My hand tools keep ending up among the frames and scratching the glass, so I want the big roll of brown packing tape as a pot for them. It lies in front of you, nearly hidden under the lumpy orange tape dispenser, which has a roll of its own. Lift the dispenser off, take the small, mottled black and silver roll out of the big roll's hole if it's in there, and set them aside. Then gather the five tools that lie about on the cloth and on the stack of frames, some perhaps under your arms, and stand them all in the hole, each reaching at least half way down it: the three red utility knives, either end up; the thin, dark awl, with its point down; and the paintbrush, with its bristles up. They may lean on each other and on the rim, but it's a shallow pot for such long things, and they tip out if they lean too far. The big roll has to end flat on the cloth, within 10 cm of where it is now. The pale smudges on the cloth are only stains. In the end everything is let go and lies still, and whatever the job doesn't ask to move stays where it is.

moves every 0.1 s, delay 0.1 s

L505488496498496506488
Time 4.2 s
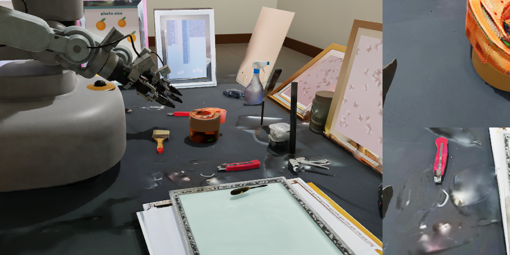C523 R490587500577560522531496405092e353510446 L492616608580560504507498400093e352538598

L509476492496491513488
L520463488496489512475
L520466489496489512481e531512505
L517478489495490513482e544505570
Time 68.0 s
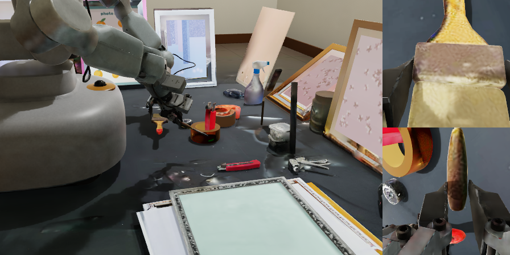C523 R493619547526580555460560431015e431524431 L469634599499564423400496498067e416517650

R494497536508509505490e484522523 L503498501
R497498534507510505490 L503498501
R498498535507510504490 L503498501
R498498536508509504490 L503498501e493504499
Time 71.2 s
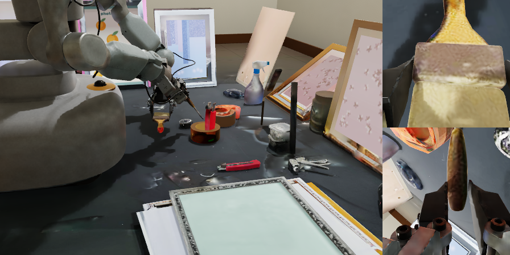C523 R499618607540561568424564487015e428545478 L470633599499564424400497498067e412520648

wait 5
R506508499
R511516498
R513519495
R513517494
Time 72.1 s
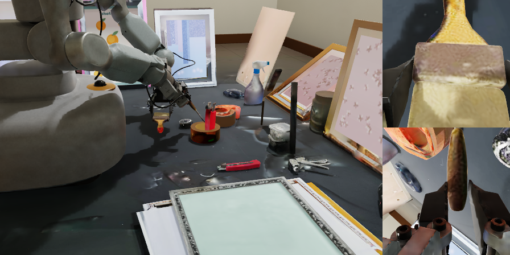C523 R502623606540561568424564487015e430545479 L470633599499564424400497498067e412520648

R512516493e514497501
R512515493e516496500
R507509495
R505508495
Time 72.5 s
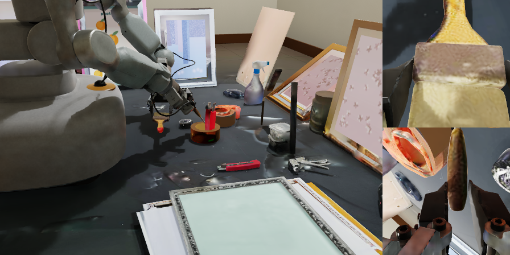C523 R506629603540561568424564487015e434544480 L470633599499564424400497498067e412520648

R505508496
R506508496
R505506497
R504504498e508498500
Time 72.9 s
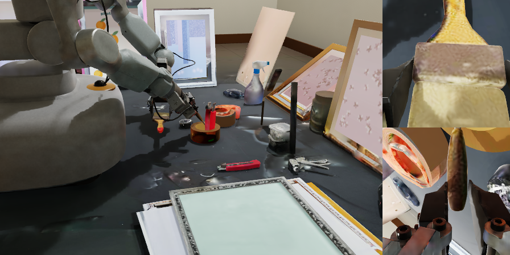C523 R508632602540562568424564487015e435543480 L470633599499564424400497498067e412520648

R504504497e508498499
R504505496
R503506496
R502505497
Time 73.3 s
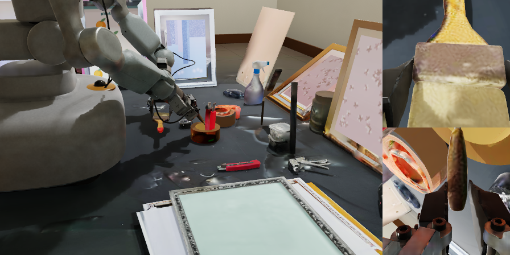C523 R509634600540561568424564487015e437543480 L470633599499564424400497498067e412520648

R501502499
hold
hold
hold
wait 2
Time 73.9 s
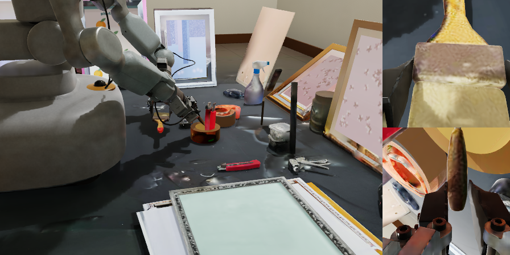C523 R510634600540562568424564487015e437543480 L470633599499564424400497498067e412520648

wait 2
R501500500500501500514
R501500500500501500514
R500501500500500500512
R499502499500500500505
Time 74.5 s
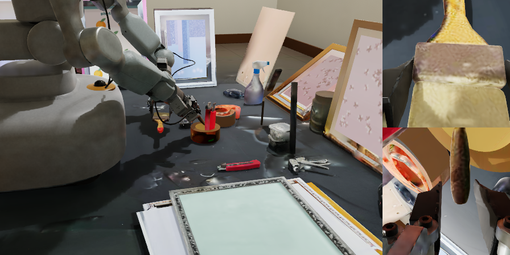C523 R510634600541561568424564488027e437543480 L470633599499564424400497498067e412520648

hold
hold
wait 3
R493491490
R487482480499499500500
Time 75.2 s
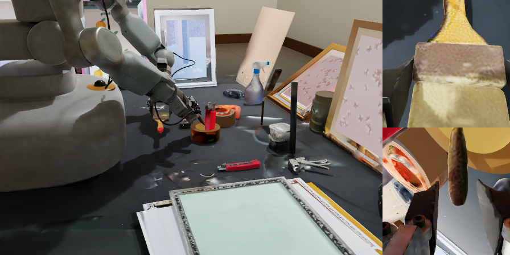C523 R509634599541561568424564488028e437543479 L470633599499564424400497498067e412520648

R485479479
R488482484498491499500
R489487485496484500500
R499492483494482499500
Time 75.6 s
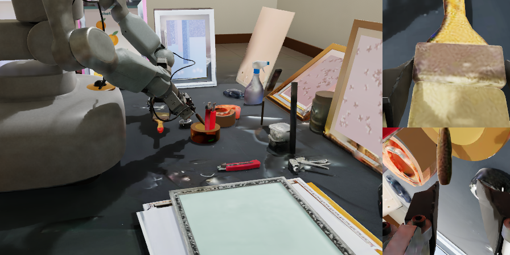C523 R503629590532565569425562476028e438540466 L470633599499564424400497498067e412520648

R501494488493482499500
R500497490493481499500
R500498489493481499500
R502501486493482498500e520490497 Le495503498
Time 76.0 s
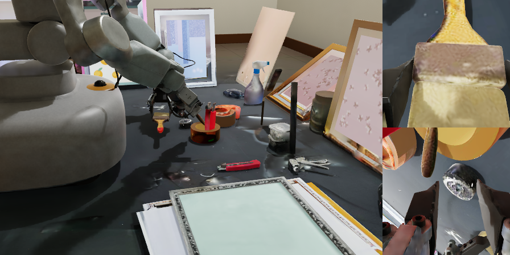C523 R501628585514572568436559451028e448535461 L470633599499564424400497498067e412520648

R501502486493482498500e518491500 Le495504498
R501502486493483498506
R503500485493483497506
R502501485493482497506 L505487503506494503490
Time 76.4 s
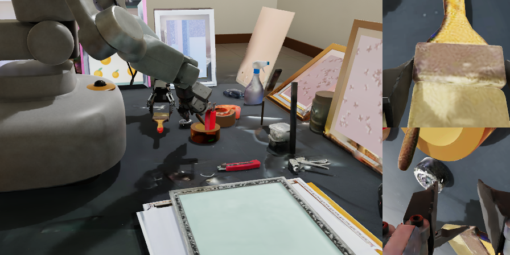C523 R500629579499578563453555431032e456531461 L469633599499564423400496498067e409519650

R502502485493482497500 L509474505511489506490
R502502486494482496500 L510463500511490505490
R501501487494481496500 L510463493511491504490
R501502487494482496505 L510466495511490505490
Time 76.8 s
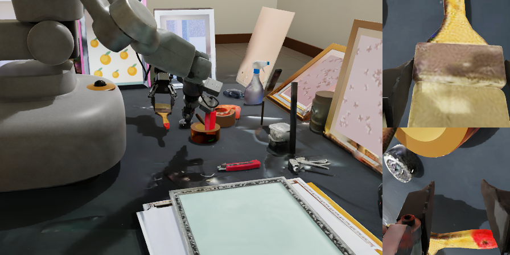C523 R499629574488583555473550418034e463527462 L472625602504576435402489481067e403512658

R503501487495482495505 L511467498511489505490
R501502486495482495506 L514469499512489504490
R502501487495482495500 L514470500512489505490
R502501488496481495500e524480509 L513473499512489505490
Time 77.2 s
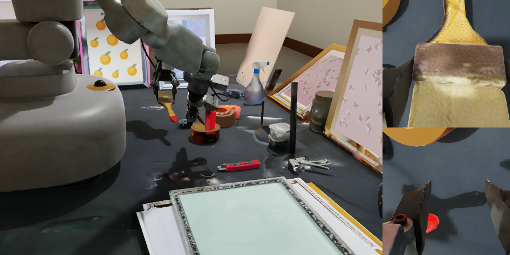C523 R499630568479588543502544410040e471520466 L476613603505588454410484459067e399504664

R502501488497481495500e531471510 L514476501512489505490e503500500
R504502484496481495500 L513479502512489505490
R503503484495481495500 L515481502512489504490
R504502484496481494506 L515484502512489504490
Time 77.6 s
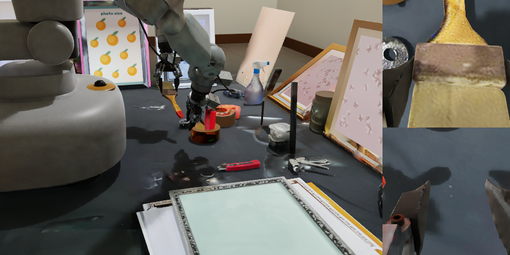C523 R499631564475590535525541412041e480511470 L480606602504594467418484445067e404501664

R504502483497480494506 L510488516517486508490e608389499
R504503482497480494507e522466525 L508492529522483510490e609393480
R506503483497480494500 L509492539526481511490e603401464
R506502484497481495500 L515493546528481510490e593416449
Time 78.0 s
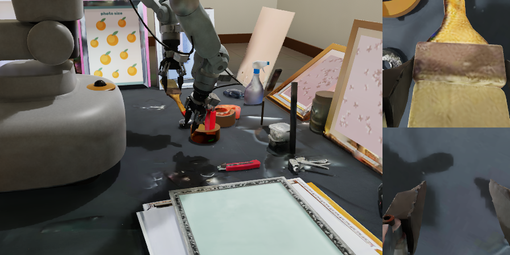C523 R500632559474593526551536422047e490498478 L484603595500597475426483434067e431480663

R504502485498481496500e509482520 L520495542527482509490e582434439
R505501487498481495500 L530502521519489505490e561466443
R507501487498483495500 L535511498509496500490e540495454
R504501492499489497500 L524512491
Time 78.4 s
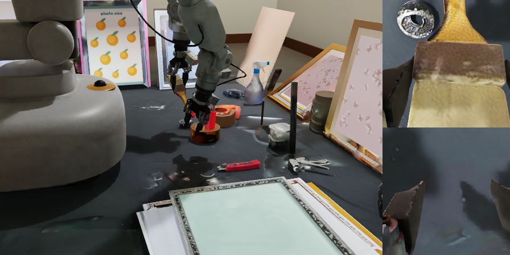C523 R501633552474595515575530441049e493491486 L493604602492600501442496419067e458460644

R505501492500488498505 L511506495
R505501490500483497505e504487519 L503501497e510491486
R508501488499481496500e504485521 L501500495e512487482
R509501486498480496500 L503499496
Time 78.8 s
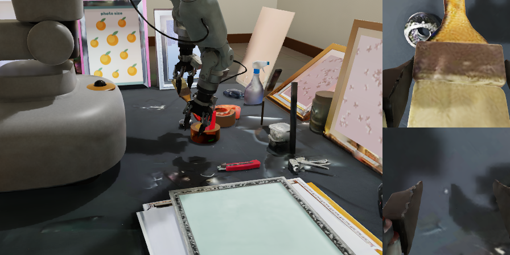C523 R502633549475596510587527459053e494488492 L495606601492600502443497418067e463459637

R509501487499481496500 L501500496
R509501489500481496500 L501500494e508491485
R508501489499481497500 L501500496e511487480
R508501488499481497500 L502499500
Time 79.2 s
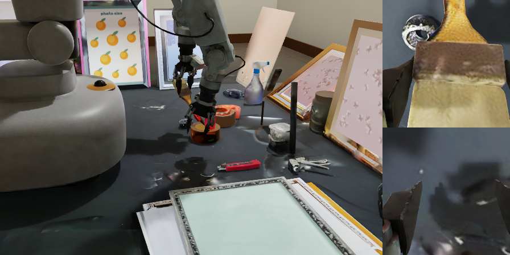C523 R505634544478597503596522485053e495485497 L495606600492600501442497419067e465457633

R510501489499481497500
R510501489499481497500e499501502
R511501491499481497500e499503499 Le508491483
R508501493500483498500 Le509490482
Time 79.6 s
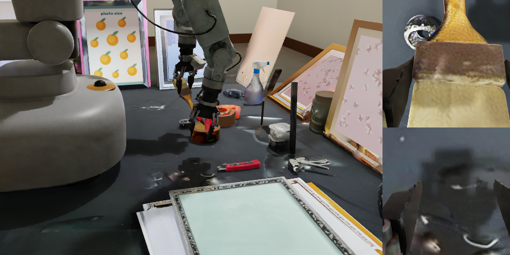C523 R509634540482598496598519509053e495485501 L495606600492600501442497418067e467456631

R509501492500482497500 L502499501
R510501490499481497500
R509501490498481497500e500503497
R510501491498481497500e500505493
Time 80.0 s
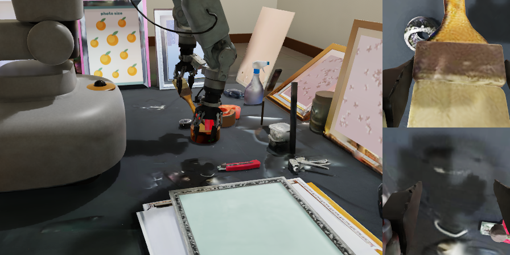C523 R514635535489599490591514539053e494484502 L495606601492600502442497419067e468454628

R508501494500483498500
R508501494500482498500 Le503496492
R510501492499481497500 Le503496493
R511501492499480496500e501502492
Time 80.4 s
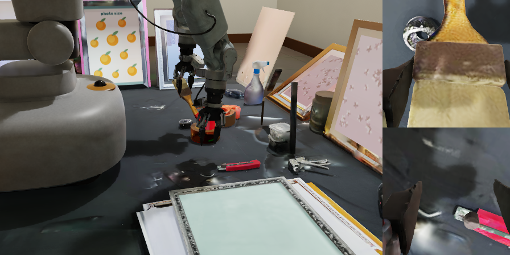C523 R517636533494599487580512559053e494485501 L495606600492600501442497419067e469453627

R511501492499481496500e501504487
R506502495500483498500
R507502495500482497500
R510501493500481496500e502499491
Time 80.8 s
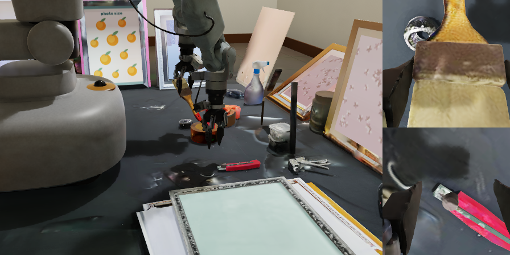C523 R523637530505599486558508581053e495485499 L495606600492600501442497418067e469453626

R511501492500481496500e502501486
R508502494501482497500
R507503495501482496500
R510501493501482496500
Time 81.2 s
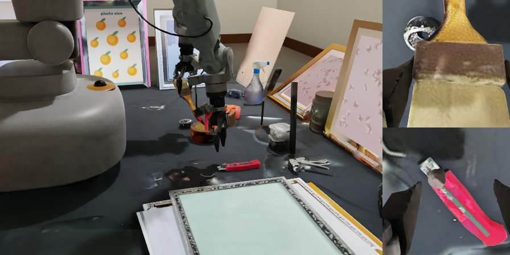C523 R528637527514598489537505593053e495484496 L496606600492600501442497419067e469453626

R510501492501481496500e501501482
R512501491501481496500e501503477
R507503494502483497500
R508502496502482496500
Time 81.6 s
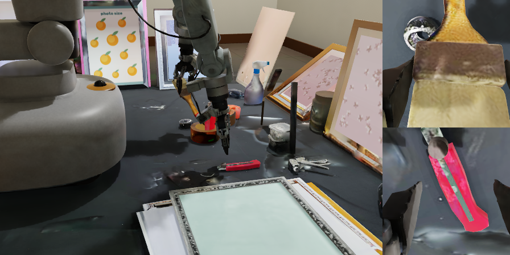C523 R534638525524597497507501600053e496484490 L496606600492600501442497419067e469453626

R510502493502482496500
R512502491502482496500e500502481
R509507493501488498500e497510482
R503511497502497500500
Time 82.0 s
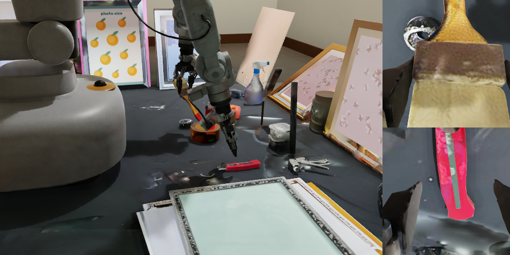C523 R539639522528596505483499599053e496484487 L496606600492600501442497419067e469453626

R502511502501499500500
R505508500500498499500
R504507501
R503507500e496511493
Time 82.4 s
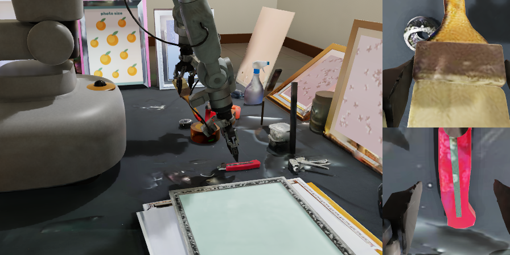C523 R539642522528596507482498598053e495488486 L496606600492600501442497419067e469453626

R503507500500498500500e495512491
R503507500
R503504500
R502501501
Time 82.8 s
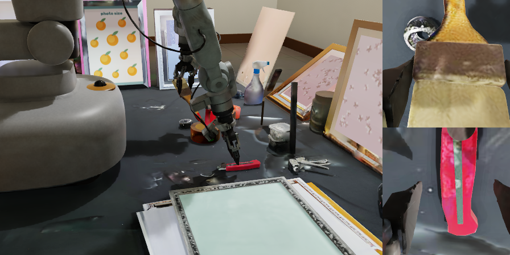C523 R540645522528596507480499598053e493492484 L496606600492600501442497419067e469453626

R501499502
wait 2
R503508502 L503509498
R506516502 L506519495500500501490
R505517501 L507525493
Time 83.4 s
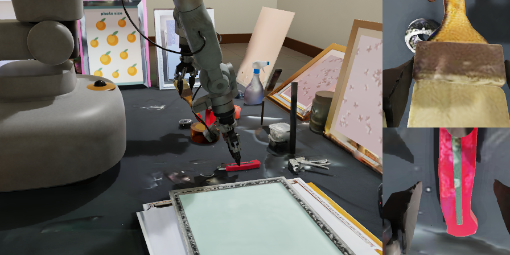C523 R541647523528596508480498598053e492494485 L497608600492600501442497419067e470455625

R505512499e492517499 L509524494501501501490
R504505499500500499460e495511495 L509521495
R501502498501501500460 L509520494
R501501498500500500460 L508516496e499521498
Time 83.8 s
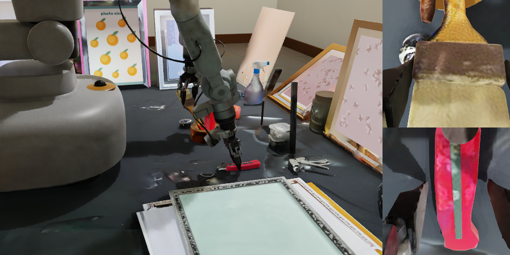C523 R542651523528596508479498598037e490500486 L500617597491600502441497419067e472464620

R501501499500500500471 L507513496e498517500
R500501500500500500471 L504507497
R499501500500500500471 L500503499
R499491500
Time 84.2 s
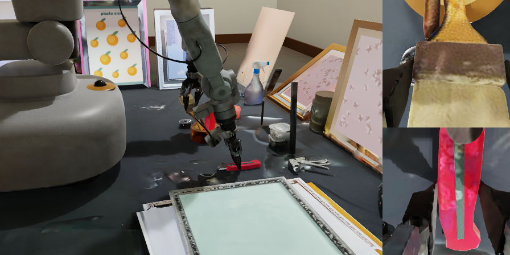C523 R543651523528596508479498598029e490499485 L502621596491600502442497419067e472469619

R499484500
R502481501e505487483
R501489501e501495486
R498492502
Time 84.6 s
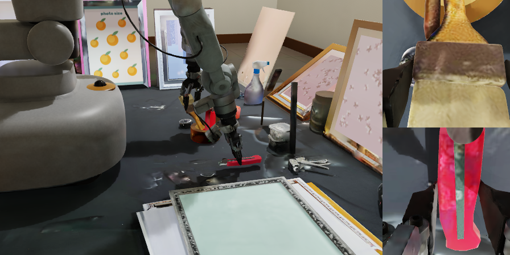C523 R543646522529595508479498598029e492496481 L502621596491600502442497419067e472469619

R498491502
R501489501
R502490501
R500492501
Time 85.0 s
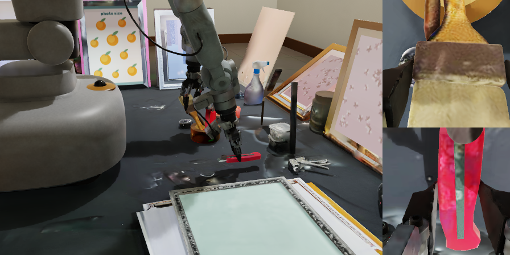C523 R542643522528596508479498598029e492493479 L502622596491600502441497419067e472470619

R500491501e500497491
R501492501e500497490
R501495501
R499498502
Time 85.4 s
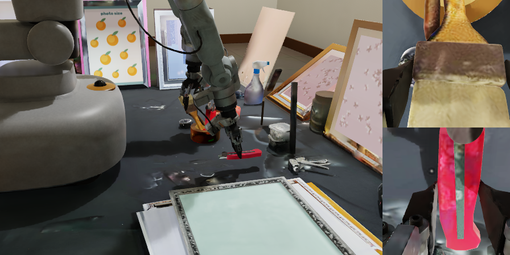C523 R543641523529596508479498598029e493492476 L502622596491600502441497419067e472470619

hold
R501498500
R502498500
R502499500
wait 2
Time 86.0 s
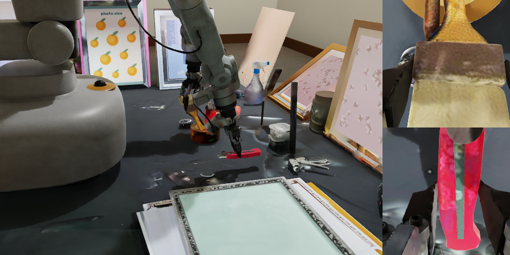C523 R542640523528596508479498598029e493492475 L502622596491600502441497419067e472470619

hold
R492497503505505503490 L500500500500500500514
R483495505510511506490 L500500500500500500514
R478494505512513508490 L500500500500500500513
R477494507512512508490 L500500500500500500506
